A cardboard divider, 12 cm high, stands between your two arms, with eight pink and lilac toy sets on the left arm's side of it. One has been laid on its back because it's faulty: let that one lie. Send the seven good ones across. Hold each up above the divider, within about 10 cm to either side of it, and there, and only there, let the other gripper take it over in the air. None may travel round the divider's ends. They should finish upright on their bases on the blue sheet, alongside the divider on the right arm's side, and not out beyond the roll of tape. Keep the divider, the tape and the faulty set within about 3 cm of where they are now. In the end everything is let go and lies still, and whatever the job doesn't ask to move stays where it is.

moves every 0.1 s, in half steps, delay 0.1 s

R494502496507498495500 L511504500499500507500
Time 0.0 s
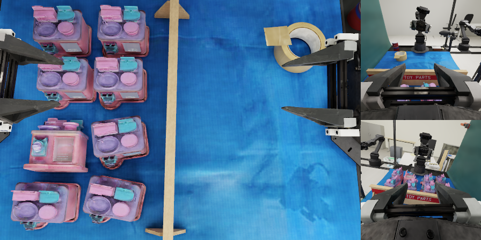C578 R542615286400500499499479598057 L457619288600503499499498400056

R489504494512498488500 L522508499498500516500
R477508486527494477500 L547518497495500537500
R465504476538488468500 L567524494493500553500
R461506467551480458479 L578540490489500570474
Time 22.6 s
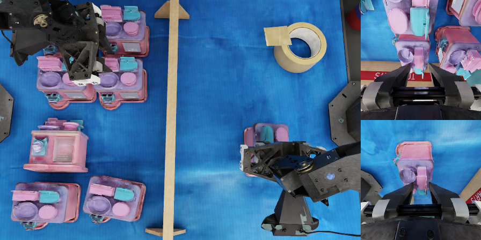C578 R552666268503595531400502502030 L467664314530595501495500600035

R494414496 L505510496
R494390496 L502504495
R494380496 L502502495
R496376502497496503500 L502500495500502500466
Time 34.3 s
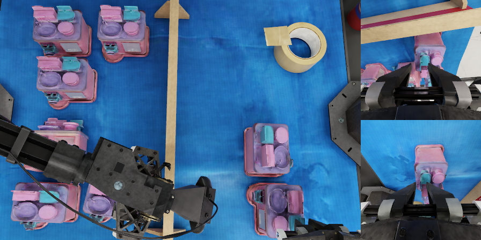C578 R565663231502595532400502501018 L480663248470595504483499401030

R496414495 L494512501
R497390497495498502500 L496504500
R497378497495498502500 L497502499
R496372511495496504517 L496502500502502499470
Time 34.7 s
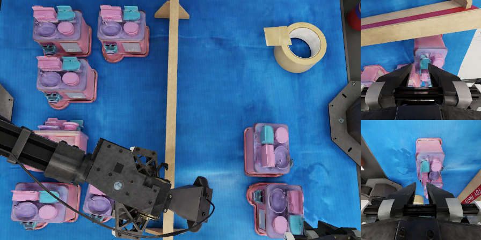C578 R565650231502595533400502501018 L479663248470595504483499401030

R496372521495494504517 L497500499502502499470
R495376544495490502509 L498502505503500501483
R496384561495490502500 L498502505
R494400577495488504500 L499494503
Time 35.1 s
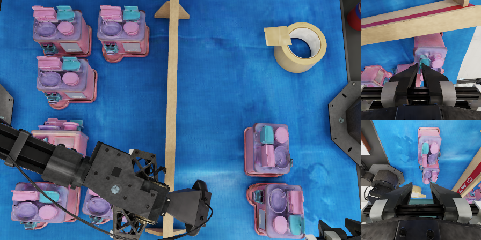C578 R565630236501595532400503495035 L479663247471596505482500402002

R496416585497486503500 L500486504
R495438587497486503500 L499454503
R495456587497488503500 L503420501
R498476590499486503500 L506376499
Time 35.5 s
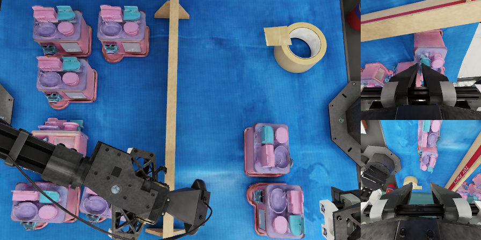C578 R564619250497595530401501485035 L478660248467594507481501402002

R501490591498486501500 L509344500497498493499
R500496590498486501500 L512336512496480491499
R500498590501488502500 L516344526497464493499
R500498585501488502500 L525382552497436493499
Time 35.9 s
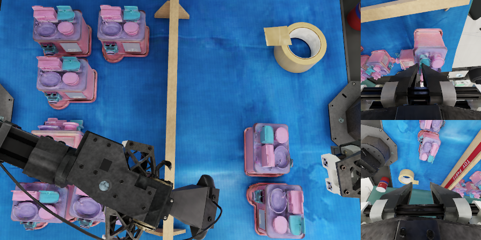C578 R564618267493595529403501474035 L480635250468595502496501400002

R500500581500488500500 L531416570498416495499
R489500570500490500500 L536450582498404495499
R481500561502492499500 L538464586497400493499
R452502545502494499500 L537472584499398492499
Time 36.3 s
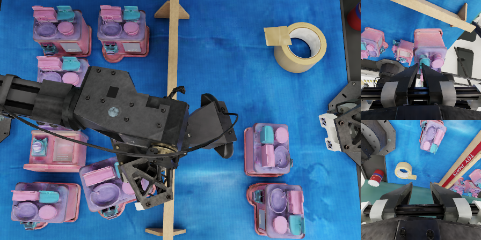C578 R562618279491596528405501467035 L486629265472595485554502416002

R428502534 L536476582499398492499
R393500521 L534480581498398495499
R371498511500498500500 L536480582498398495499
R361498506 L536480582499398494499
